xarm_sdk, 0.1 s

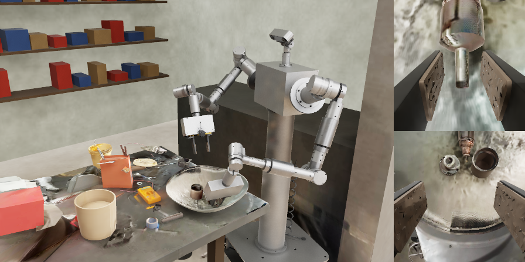R 446 102 195, -2 42 -91, 100 4 0, 59. L 456 311 36, 3 -55 -84, -100 -4 -1, 32. Camera 1018 1616 884, -32 -88 -34, -94 34 0
right.set_servo_cartesian([446.3, 102.1, 195.3, 179.8, -24.9, 92.7])
right.set_gripper_position(647)
left.set_servo_cartesian([456.0, 311.1, 35.6, -179.5, -33.1, -88.0])
left.set_gripper_position(347)

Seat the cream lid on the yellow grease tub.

right.set_servo_cartesian([448.4, 100.9, 195.4, 180.1, -24.5, 92.4])
right.set_gripper_position(633)
left.set_servo_cartesian([456.0, 311.4, 46.8, -179.7, -32.7, -87.8])
left.set_gripper_position(350)
